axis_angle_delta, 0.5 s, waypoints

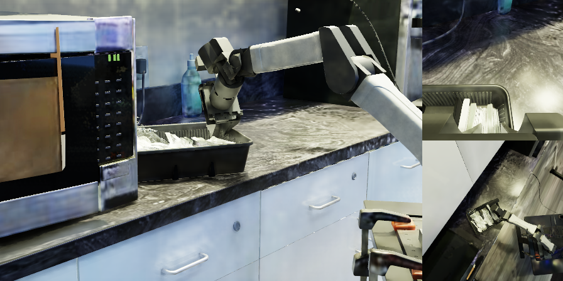R 433 475 61, 75 30 -59, 40 -91 5, 30. Camera -1020 291 387, 96 13 -23, 14 -99 0

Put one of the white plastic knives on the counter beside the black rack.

position: 0.4 0.9 -1.0; rotation: 0.22 0.01 0.98 1.8; gripper: 3.0
